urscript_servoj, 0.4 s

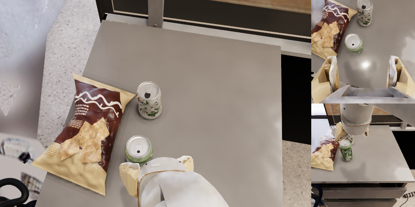R joints 5 -6 40 79 -13 80 33, 476 7 202, 55 14 -82, 25 -97 0, 103. Camera 319 -8 752, 46 5 -89, 13 -99 1
servoj([0.0901, -0.1108, 0.6979, 1.3769, -0.2292, 1.3998, 0.5806])
rq_move(91)

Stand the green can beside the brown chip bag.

halt
